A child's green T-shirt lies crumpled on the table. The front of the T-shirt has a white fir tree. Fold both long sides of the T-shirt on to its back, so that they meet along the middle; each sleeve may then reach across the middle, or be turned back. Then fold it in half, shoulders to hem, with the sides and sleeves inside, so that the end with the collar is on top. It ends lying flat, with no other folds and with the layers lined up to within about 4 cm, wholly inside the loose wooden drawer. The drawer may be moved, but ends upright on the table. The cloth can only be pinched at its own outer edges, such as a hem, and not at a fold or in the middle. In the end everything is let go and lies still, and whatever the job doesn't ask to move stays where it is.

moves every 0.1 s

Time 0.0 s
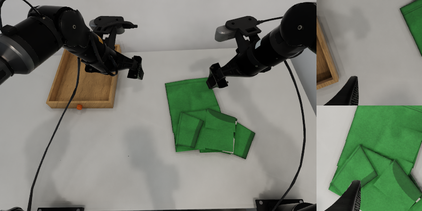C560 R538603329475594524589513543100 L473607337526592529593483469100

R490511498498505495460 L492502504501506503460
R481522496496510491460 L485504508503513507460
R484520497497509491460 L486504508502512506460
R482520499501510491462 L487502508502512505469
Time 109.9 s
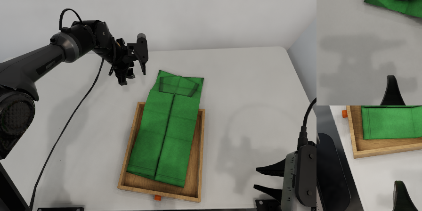C560 R542600267450582528533488594025 L474632359522593529506529404036

L540510518505524503500
L539510517505523503500
L527508509503516502500
L525508507503514502500
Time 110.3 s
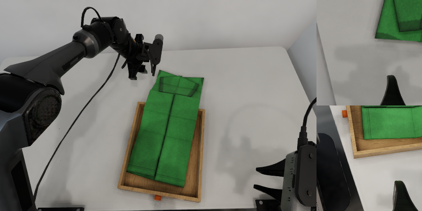C560 R542600267450582528533488594025 L484634365526592530484535408036

L524508506503514502500
L525507507503514501500
L519507503501510501500
L517506501501509501500
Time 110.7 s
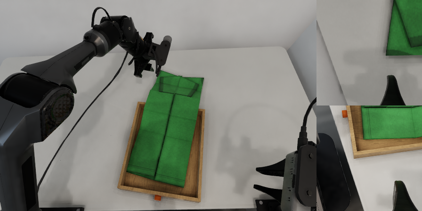C560 R542600267450582528533488594025 L490635368529591530472538412036

L516506501501508501500
L515506501501508501500
L514506500501507501500
L513506500500506501500
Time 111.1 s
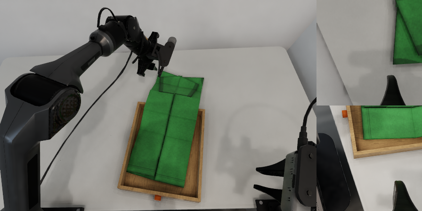C560 R542600267450582528533488594025 L494636369530590530465540415036

L513505500500506501500
L513505499500506501500
L511505498500506501500
L508505498500504500500
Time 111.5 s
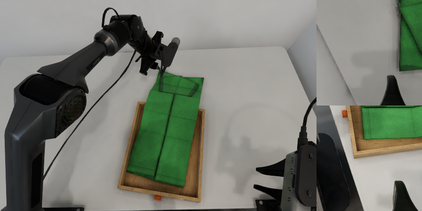C560 R542600267450582528533488594025 L496636370531590530460541418036

L506505497
L505504497
L504504497
L504504498
L504505497
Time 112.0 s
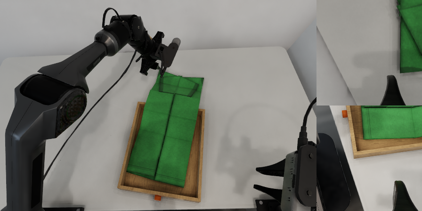C560 R542600267450582528533488594025 L497636370532590529459541418036

L503504498
L503503498
L501502499
hold
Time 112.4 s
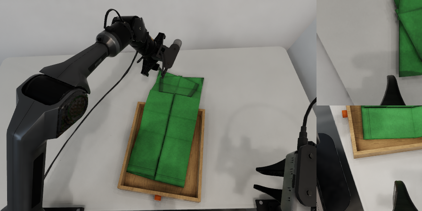C560 R542600267450582528533488594025 L498637369532590529459540418036

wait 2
L507513505
L513523509
L516526511
L515522511
